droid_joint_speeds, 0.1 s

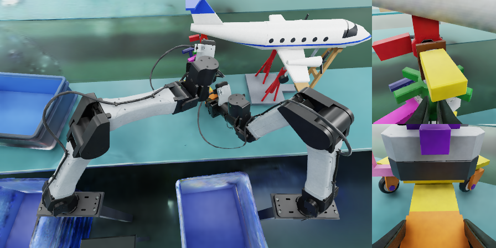R joints 38 121 48 57 9 3, 421 -100 61, 84 47 -27, 49 -87 0, 50. L joints -56 134 114 9 -50 -8, 458 -55 238, 99 -10 -13, -10 -99 -3, 9. Camera -85 -3 714, 49 1 -87, 1 -100 -1

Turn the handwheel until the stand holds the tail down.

[0.05, -0.01, 0.03, -0.06, 0.06, 0.05, 0.62, 0.01, -0.11, -0.13, 0.00, 0.20, 0.00, 0.67]
